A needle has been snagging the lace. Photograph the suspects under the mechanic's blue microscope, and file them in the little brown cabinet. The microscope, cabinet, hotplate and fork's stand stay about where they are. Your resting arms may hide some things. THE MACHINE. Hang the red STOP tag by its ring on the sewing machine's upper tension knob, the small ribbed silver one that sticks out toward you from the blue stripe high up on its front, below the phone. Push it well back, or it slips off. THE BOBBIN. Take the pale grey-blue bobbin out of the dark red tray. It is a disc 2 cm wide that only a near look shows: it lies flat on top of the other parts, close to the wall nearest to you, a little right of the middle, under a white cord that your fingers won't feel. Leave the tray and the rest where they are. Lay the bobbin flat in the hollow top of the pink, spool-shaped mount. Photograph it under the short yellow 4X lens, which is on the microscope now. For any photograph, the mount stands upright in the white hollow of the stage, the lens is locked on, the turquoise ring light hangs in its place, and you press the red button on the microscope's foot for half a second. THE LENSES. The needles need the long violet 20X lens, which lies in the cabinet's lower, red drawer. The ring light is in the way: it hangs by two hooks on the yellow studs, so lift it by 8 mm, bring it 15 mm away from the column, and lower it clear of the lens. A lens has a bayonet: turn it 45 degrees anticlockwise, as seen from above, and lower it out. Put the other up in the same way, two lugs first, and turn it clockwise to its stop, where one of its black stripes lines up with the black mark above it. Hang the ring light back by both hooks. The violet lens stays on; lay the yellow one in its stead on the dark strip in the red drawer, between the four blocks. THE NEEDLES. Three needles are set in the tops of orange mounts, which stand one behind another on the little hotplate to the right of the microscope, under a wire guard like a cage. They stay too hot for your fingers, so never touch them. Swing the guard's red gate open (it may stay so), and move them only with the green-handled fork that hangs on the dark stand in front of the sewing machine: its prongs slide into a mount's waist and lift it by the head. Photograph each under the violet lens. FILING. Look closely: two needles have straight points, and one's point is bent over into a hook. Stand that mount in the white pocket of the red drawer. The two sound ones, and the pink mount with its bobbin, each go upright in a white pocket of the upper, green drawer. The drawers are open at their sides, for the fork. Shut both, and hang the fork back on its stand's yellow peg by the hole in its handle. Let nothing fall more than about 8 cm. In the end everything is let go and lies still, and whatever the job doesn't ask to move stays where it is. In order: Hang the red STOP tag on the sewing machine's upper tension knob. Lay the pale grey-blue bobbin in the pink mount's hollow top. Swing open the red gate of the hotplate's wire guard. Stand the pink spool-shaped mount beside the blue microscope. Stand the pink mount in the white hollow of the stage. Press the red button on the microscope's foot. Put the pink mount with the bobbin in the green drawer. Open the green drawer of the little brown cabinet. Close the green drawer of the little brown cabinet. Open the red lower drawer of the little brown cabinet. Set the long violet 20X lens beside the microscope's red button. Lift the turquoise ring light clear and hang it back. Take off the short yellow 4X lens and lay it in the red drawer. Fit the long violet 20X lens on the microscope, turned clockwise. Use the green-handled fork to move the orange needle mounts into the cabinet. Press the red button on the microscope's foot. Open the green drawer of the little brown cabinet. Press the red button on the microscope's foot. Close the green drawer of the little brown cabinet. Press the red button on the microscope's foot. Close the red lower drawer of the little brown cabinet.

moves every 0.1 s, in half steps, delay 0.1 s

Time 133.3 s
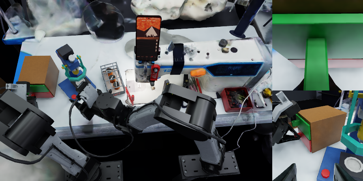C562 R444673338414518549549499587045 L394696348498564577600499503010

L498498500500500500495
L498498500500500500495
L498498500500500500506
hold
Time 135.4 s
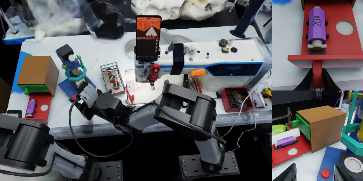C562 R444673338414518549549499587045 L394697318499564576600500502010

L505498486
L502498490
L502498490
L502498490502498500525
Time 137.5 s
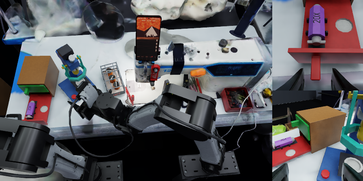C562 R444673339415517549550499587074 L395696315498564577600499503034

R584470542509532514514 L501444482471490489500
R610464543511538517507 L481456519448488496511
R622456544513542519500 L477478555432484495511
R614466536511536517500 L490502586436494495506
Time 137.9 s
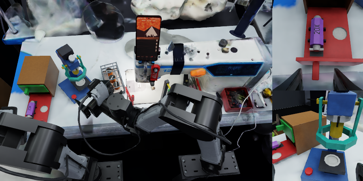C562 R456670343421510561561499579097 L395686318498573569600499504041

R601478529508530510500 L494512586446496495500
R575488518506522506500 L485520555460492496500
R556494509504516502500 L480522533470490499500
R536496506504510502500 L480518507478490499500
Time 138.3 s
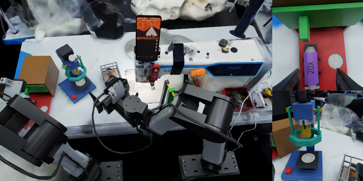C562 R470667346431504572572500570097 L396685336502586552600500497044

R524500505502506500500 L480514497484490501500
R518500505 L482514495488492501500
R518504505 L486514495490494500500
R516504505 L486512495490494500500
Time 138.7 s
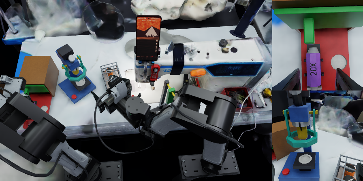C562 R471667347431503573573500569097 L395685336500587549600500500044

R516504503 L486512497490494500500
R512502503 L488510497492496502500
R508500500 L492506498
R504500502 L494502498
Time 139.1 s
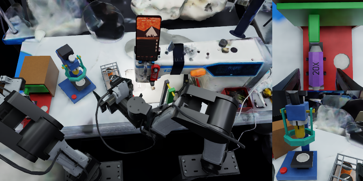C562 R472667347432503573574500568097 L394686336500589546600500502044

hold
hold
hold
hold
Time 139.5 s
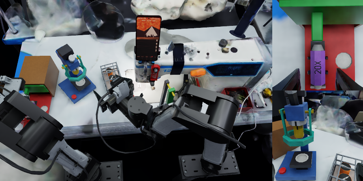C562 R473667347432503574574499568097 L393687335499589545600500502044

hold
L494510506504500502500
L487520511506500506500
L487538511506500506500
L496554508
L508560502500500496500
L514558499498500494500
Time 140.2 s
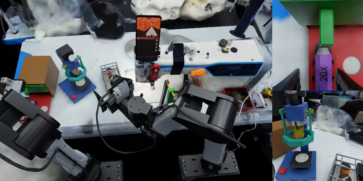C562 R473667347432503574574499568097 L392692336497589546600502502044

L512536501
L510520498
L506510500
L506508498
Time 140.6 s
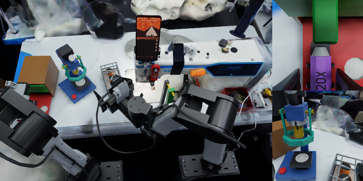C562 R473667347432503574574499568097 L392696337499589546600500502044

L508508498500500498495
L510508498500500498495
L510508498500500498494
L508506498500500498494
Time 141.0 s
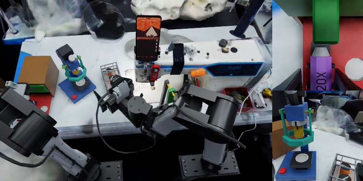C562 R473667347432503574574499568097 L393697336499589546600500503039

L502500500500500500494
hold
hold
hold
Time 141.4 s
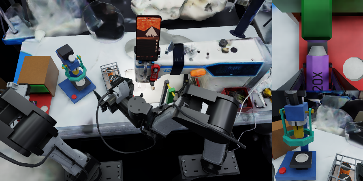C562 R473667347432503574574499568097 L393698336499589545600500503034

hold
L500498500502500500495
L500498500502500500495
L500498500502500500495
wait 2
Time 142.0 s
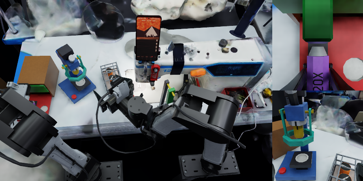C562 R473667347432503574574499568097 L393698336499589546600500503028

hold
hold
hold
L500496502500500500495
L500496502500500500495
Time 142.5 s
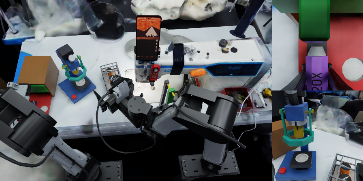C562 R473667347432503574574499568097 L394698336499589546600499503025

L498496500500500500494
L498496500500500500494
L498496500500500500495
L500496502500500500495
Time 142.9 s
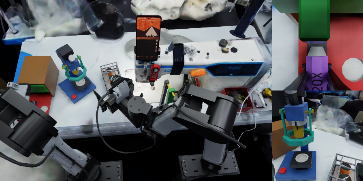C562 R473667347432503574574499568097 L394698336499589546600499503024

L500496502500500500507
L498496500
L498496500
hold
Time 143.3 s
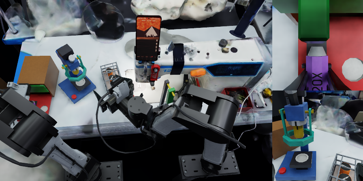C562 R473667347432503574574499568097 L394698336500589546600499503024

hold
hold
hold
hold
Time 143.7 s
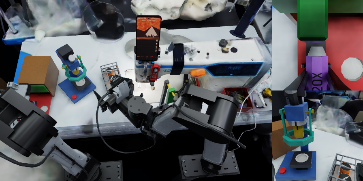C562 R473667347432503574574499568097 L394698336500589546600499502024

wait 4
L504474496502504500500
L510450492502508500500
L539436488502524498500
L565438483502538498500
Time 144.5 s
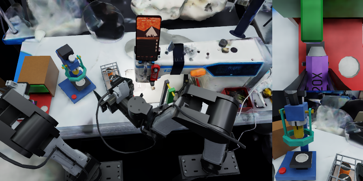C562 R473667347432503574574499568097 L394693336500589546600499501024

L595468479500556498500
L615496477498570500500
L641518475496586498500
L666530472494598498500
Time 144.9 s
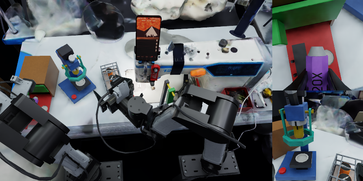C562 R473667347432503574574499568097 L404685334508588547597503478024

L672530472494602496500
L672524472498600496500
L647526481500588498500
L627532486500576498500
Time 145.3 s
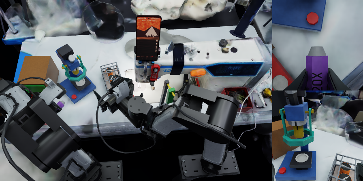C562 R473667347432503574574499568097 L428688332527589536576504435024

L597552491500558500500
L576570492500546500500
L553572483496528496500
L535568478492516492500
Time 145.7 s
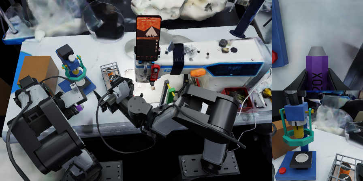C562 R473667347432503574574499568097 L444695332536589527552505415024

L521552479490510492500
L517536481492508494500
L517522485494506494500
L517520483494506494500
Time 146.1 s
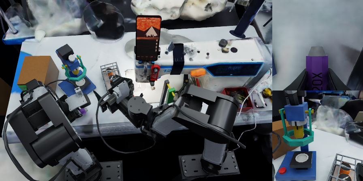C562 R473667347432503574574499568097 L444699332537589526550504414024

L519520481492504494521
L519520479492504494521
L519518481492504494513
L513512489494504496500
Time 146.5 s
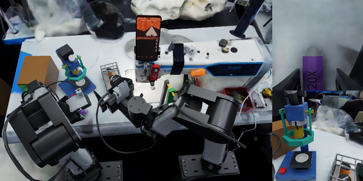C562 R473667347432503574574499568097 L445701330538589524550503413044

L506504494
L504500496
hold
hold
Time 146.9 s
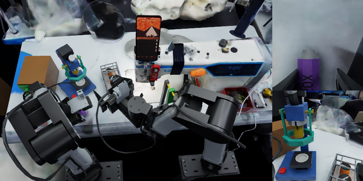C562 R473667347432503574574499568097 L446702330539589523548501412044

hold
hold
hold
hold
hold
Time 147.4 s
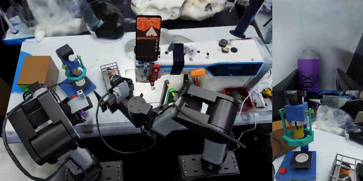C562 R473667347432503574574499568097 L446702329540589522548500412044

hold
hold
L500480502498498498511
L500462502496496496511
L502440502498496494506
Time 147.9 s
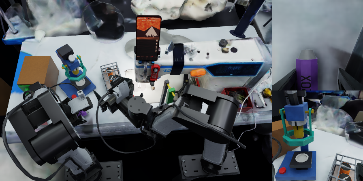C562 R473667347432503574574499568097 L447701329541589521548498412051

L502424506502498492500
L503404514511494484500
L503392520519490477500
L480386533540476462500
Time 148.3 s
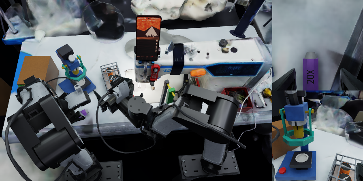C562 R473667347432503574574499568097 L447691330544587522549498413054

L460386542558464451500
R484510495 L444394541567456445500
R466518492498500498500 L440400541569454443500
R442528495498500496500 L438410537565454443500
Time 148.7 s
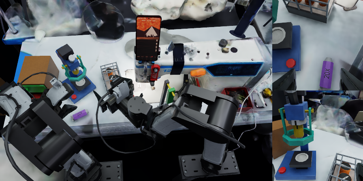C562 R472668347433504574574499567097 L440676334553567551566505425054

R422528496498498496500 L432412533563454445500
R409530512 L441430525550460456500
R405536525498496496500 L447446517540468466500
R416518542500500500500 L463462514529478477500
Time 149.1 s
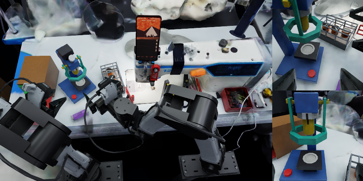C562 R460673348432505573573498568097 L431668337552537577582502443054

R430500549502502504500 L473476511521484483500
R454488540 L482484507512490491500
R472486537 L486490503508492492500
R487498519 L488496501504494494500
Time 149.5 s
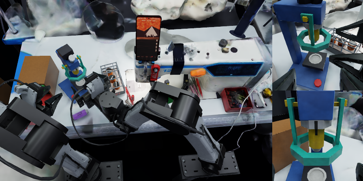C562 R450673355433503574574499567097 L429664338550526583585501448054

R490504508 L488498499504494496500
R492508500 L488500499502494496500
R492508500 L490500500
R492506500 L494502502
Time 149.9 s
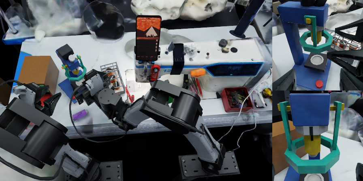C562 R449673357433503574574499567097 L427664338548524584587501450054

R492504500
R492504500
R494500500
hold
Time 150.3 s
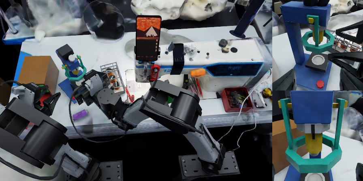C562 R449673357433504574574499567097 L427664338548524584587500451054

hold
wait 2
R492504508
R483508515500498498500
R473508527
